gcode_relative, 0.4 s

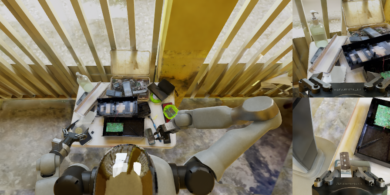R 227 -98 82, -13 51 -85, 96 28 3, 23. L 300 346 169, 77 -21 -60, -27 -96 -2, 102. Camera 19 -43 1225, 39 -1 -92, -4 -100 0

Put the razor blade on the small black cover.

T1 G91 G1 X12.6 Y19.7 Z8.5 A-0.7 B-0.8 C5.8 S19.1
